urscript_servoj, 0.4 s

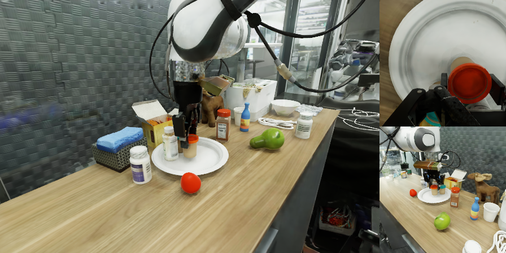R joints 3 24 4 -104 -2 128 -13, 641 75 58, 0 1 -100, -35 94 1, 50. Camera 299 432 298, 64 -68 -37, -73 -68 -3
servoj([0.0571, 0.4117, 0.0624, -1.8146, -0.0344, 2.2254, -0.2313])
rq_move(100)

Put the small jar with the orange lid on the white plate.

servoj([0.0667, 0.4085, 0.0556, -1.8159, -0.0345, 2.2170, -0.2285])
rq_move(224)
